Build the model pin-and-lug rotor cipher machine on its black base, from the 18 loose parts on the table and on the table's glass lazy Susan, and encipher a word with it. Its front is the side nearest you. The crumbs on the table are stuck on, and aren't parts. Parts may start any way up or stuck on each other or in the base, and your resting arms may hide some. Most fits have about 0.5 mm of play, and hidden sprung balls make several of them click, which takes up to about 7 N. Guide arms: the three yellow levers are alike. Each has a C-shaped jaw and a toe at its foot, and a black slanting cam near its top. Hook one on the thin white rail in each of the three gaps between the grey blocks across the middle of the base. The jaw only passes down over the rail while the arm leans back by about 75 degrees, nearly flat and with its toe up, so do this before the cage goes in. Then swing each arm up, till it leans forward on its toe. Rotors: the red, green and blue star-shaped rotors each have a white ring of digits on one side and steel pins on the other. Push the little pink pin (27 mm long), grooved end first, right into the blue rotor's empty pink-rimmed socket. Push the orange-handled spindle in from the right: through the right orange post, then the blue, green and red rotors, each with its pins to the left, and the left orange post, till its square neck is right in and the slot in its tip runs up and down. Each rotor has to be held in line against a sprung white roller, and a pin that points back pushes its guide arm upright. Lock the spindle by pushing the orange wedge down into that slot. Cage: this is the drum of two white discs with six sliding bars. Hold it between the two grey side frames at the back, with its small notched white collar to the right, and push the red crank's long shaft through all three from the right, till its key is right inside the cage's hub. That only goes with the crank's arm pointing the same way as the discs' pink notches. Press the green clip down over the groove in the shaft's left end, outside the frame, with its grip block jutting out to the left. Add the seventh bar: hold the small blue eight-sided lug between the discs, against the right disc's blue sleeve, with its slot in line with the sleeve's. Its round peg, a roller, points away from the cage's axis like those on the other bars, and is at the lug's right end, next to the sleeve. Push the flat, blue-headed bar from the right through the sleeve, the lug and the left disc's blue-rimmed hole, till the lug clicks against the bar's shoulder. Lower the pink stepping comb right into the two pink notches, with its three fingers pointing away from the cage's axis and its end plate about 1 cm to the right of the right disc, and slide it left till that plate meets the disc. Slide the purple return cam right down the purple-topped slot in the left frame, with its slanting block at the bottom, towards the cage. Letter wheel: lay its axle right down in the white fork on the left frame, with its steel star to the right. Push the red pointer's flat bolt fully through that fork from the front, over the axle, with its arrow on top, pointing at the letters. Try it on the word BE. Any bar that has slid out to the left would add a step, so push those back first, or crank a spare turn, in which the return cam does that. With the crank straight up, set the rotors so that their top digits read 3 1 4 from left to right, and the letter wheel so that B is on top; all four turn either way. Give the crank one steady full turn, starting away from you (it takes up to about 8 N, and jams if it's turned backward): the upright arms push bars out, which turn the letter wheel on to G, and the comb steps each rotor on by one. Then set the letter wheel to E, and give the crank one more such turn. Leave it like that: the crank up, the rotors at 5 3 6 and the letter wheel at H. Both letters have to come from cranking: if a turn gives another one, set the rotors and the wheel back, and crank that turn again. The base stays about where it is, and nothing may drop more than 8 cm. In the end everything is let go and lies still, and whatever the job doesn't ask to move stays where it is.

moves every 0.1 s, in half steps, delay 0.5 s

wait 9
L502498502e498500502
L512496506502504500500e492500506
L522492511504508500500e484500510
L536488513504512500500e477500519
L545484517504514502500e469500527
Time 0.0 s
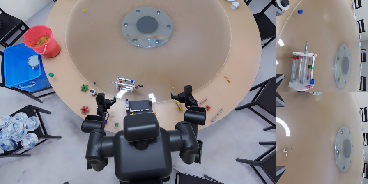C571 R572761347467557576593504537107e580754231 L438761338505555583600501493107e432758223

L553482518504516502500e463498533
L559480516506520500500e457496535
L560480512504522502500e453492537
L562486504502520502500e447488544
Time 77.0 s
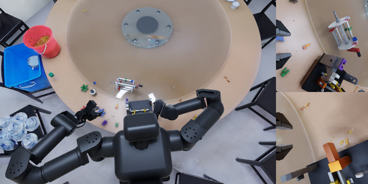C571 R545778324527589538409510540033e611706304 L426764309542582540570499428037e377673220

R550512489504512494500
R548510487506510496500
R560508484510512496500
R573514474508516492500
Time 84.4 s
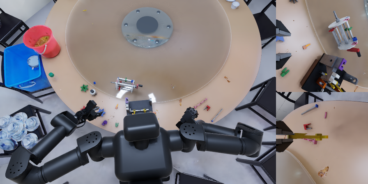C571 R606774307554578532434514574008e633685249 L426764309542582540570499428037e377673220

R445472548484494510492
R443474542480496511492
R447474544484496508492
R447476542482494511492
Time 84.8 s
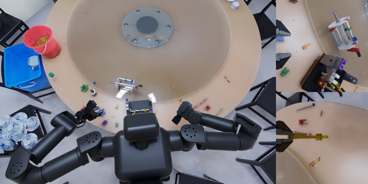C571 R595770313547586518431523569008e633688258 L426764309542582540570499428037e377673220

R441478540480494513492
R447478542484496510492
R447482538482496511492
R441482538478496511492
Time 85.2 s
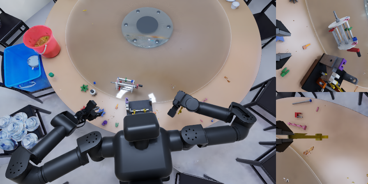C571 R583766320540592505427528563008e631691273 L426764309542582540570499428037e377673220

R445482536482496511492
R443484534484496512492
R439486532480494515492e456482561
R443486532482494513492e456478557
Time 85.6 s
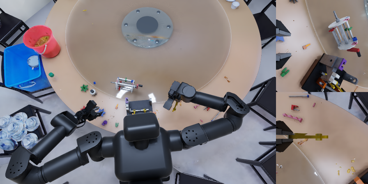C571 R571762326532595492423531555008e626691287 L426764309542582540570499428037e377673220

R447488534484496510492
R437492530480494515492
R439492528482494515492
R439496524482494513492e445488548
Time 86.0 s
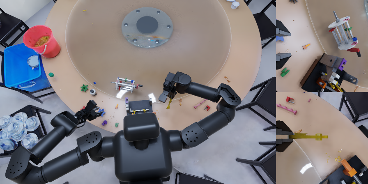C571 R559759332523595477418531548008e618692299 L426764309542582540570499428037e377673220

R433498522482492515492e439484548
R437498526484492514492
R435504520486492514492
R432510514488490516492
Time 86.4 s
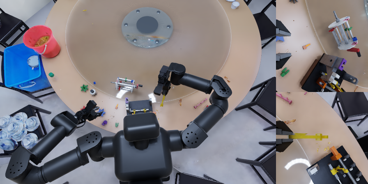C571 R547757337515592465413529539008e608690310 L426764309542582540570499428037e377673220

R428512510488488516492e431506532
R456508507492492510492e451492523
R462516505496490506492
R446524500496486512492
